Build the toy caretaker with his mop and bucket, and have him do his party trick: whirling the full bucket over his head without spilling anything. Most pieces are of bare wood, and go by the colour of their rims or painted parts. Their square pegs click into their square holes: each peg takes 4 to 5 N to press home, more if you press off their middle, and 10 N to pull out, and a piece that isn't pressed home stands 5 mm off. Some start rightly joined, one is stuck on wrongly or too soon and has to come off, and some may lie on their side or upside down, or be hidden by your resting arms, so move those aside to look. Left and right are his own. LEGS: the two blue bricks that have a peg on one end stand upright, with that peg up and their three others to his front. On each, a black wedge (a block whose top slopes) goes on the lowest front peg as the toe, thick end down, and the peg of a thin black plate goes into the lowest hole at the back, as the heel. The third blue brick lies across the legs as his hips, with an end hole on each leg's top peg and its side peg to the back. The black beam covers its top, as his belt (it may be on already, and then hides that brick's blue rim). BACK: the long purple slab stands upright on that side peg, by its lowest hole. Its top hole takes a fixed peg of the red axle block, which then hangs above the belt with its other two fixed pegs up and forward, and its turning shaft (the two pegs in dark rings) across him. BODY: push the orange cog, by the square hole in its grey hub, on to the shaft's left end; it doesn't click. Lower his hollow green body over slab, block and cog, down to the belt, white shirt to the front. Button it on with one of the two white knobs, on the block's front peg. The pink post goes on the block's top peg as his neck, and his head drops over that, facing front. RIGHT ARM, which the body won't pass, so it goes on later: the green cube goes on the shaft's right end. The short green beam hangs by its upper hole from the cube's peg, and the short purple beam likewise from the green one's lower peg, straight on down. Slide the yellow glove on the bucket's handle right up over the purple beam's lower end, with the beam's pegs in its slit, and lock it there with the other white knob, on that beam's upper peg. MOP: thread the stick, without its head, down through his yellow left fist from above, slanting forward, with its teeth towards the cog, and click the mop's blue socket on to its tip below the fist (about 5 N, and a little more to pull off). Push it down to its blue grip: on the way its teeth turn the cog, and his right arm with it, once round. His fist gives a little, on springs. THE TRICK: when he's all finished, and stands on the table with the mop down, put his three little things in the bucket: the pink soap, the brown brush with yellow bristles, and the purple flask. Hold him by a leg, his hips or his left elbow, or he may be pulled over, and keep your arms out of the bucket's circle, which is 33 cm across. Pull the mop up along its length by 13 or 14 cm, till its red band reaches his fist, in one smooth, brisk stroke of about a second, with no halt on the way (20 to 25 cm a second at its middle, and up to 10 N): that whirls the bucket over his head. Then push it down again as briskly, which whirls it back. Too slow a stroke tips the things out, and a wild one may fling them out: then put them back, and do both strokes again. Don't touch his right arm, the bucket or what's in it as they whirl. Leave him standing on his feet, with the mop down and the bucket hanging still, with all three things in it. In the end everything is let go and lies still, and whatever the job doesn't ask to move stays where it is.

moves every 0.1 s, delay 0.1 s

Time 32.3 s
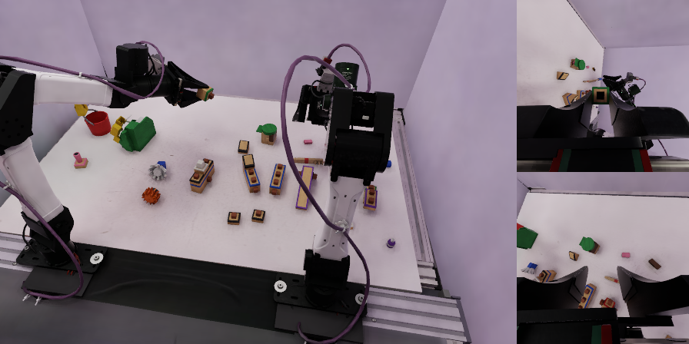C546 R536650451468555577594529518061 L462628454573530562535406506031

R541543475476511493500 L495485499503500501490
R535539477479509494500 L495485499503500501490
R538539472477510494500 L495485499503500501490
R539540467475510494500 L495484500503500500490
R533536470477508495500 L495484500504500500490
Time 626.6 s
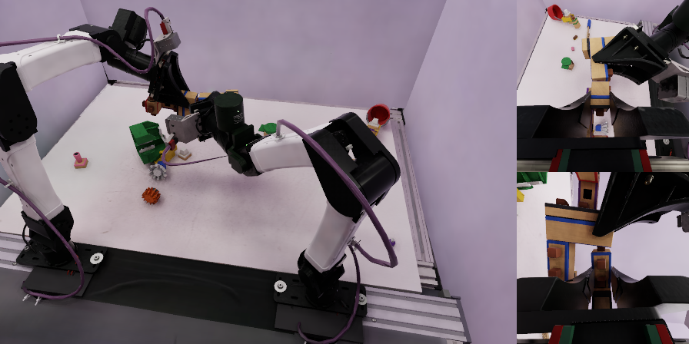C546 R469620429453505588503400507031 L459619428593536491493493400031

R490494490503501512490 L505499491499504500490
R484493489504494508490 L507497491500504499490
R480493488504490506490 L508497492500504498490
R478493487504488505490 L509497492501504498490
R476492486504487503490 L509497492501505498490
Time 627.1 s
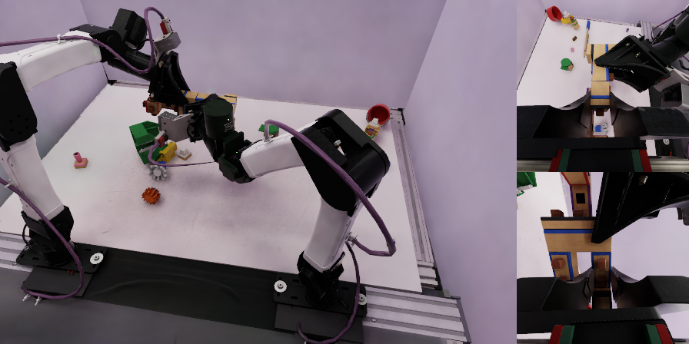C546 R468620428458501591511401506031 L460618428593536490492493401031

R473492485504485503490 L509497491501505498490
R471491484504484503490 L510497490501506498490
R468490483504483503490 L511497490500506498490
R466490482504482503490 L512497489500506498490
R463489481505481503490 L513497488500507497490
R464489481505481503490 L512497488500507497490
R464489481505481503490 L512497488501507497490
R464489481504481503490 L512497488500506497490
R464489481504481503490 L512497489500506497490
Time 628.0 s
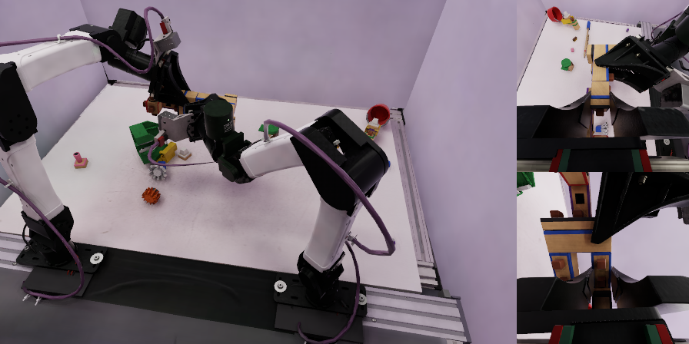C546 R468620428459501591511401506031 L460618428593536490492493401031

R464489481504481503490 L512497489501507497490
R464489481504481503490 L512497489501507497490
R464489481504481503490 L512497489501507497490
R464489481504481503490 L512497488500506497490
R473492486503485502490 L509497491500505498490
R482494490502490501490 L506498494500503499490
R490496494501494501490 L503499496500502499490
R496498497501497500490 L501499498500501500490
R499499499500499500490 L499499499
R504500500500501500490 L498500500500500500490
R507501501499503499490 L497500501500499501490
R509502501499504499490 L496501501
R512503502499506499490 L495501502
R515503503499507499490 L494501502500498502490
R517504504499507498490 L493501503500497502490
R519505505499508498490 L492501504499497502490
R519505505499508498490 L492502504500497502490
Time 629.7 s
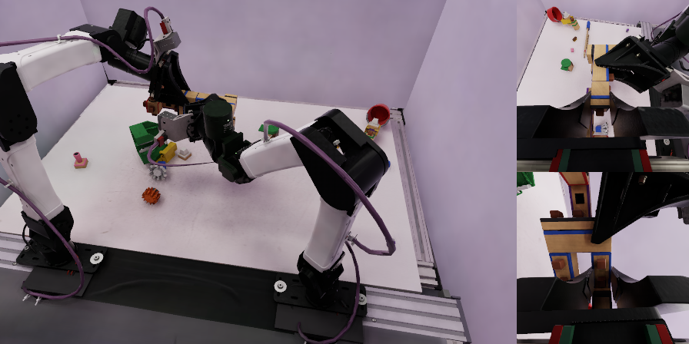C546 R469620428459501591511401506031 L460618428593535490492493401031

R518505505499508498490 L492502504500497502490
R518505505499508498490 L493502503500498502490
R518505505499508498490 L493502503500497502490
R518504505499508498490 L493502502500498502490
R518504505499508498490 L493502502500498502490
R517505504499507498490 L493502503500497502490
R516505504499507498490 L493502502500497502490
R516505504499507498490 L493501502500497502490
R516504504499507498490 L493502503500497502490
R516504504499507498490 L492501503500497502490
R516504504499507498490 L492501503500497502490
R516504504499507498490 L493501503500497502490
R516504504499507498490 L493501502500498502490
R516504503499507498490 L493501502500498502490
R515504503499507499490 L493501502500497502490
R515504503499507499490 L493501502499497502490
R515504503499506499490 L493501502499497502490
R514504503499506499490 L492501502499497503490
R514504503498506499490 L492501502499497503490
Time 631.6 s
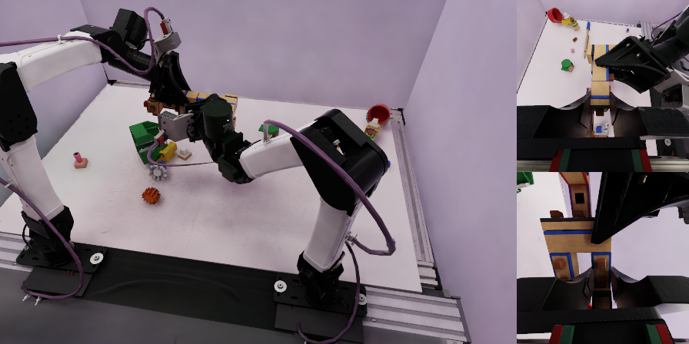C546 R469620428460501592511401506031 L460618428593535490492494401031

R514504503498506499490 L492501502499497503490
R514504503499506499490 L492501502499497503490
R514504503499506499490 L492501502499497503490
R514504503499506499490 L493501501499498503490
R514504503499506499490 L493501501499498503490
R508502501499503499490 L496500500499499501490
R501499499500500500490 L499499500500500500490
R501499499500500500519
R502499499500500500519
R501499499500500500517
R496501498499497499500 L500498503
R492502497499495499500 L500497504
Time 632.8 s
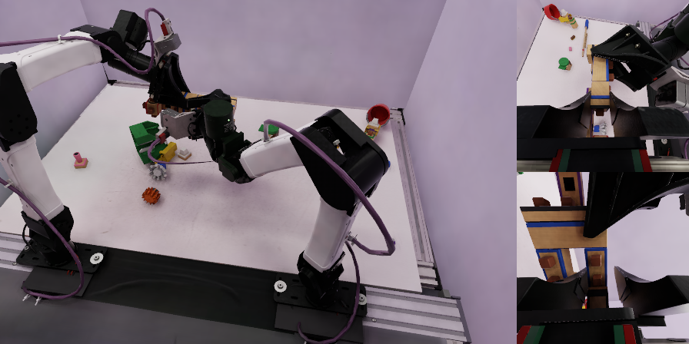C546 R472620429465500594512401505049 L460619427593536489492491401031

R491502497499494499500 L500497504
R490502496499494499500 L500497504
R494502486499493499500 L501497504
R498502475499493498500 L501497504
R500497461499494498500 L500497504
R501493452499494498500 L500497504
